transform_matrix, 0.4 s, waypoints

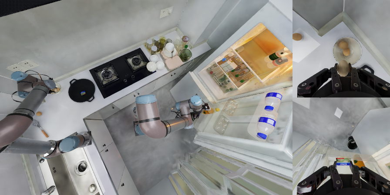R 22 -875 226, -39 -48 -78, 77 -64 1, 49. L 550 521 116, 0 1 -100, 94 -34 0, 42. Camera 69 -279 1114, 23 -13 -96, -19 -98 8
right matrix: 0.504 0.769 -0.393 0.022 0.602 -0.639 -0.479 -0.875 -0.620 0.005 -0.785 0.226; gripper: 0.049
left matrix: 0.343 0.939 0.003 0.550 0.939 -0.343 0.007 0.521 0.007 0.000 -1.000 0.116; gripper: 0.042

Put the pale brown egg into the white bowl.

right matrix: 0.519 0.761 -0.390 0.032 0.615 -0.649 -0.448 -0.857 -0.594 -0.007 -0.805 0.230; gripper: 0.009
left matrix: 0.342 0.940 0.002 0.576 0.939 -0.342 0.007 0.525 0.007 -0.001 -1.000 0.114; gripper: 0.001
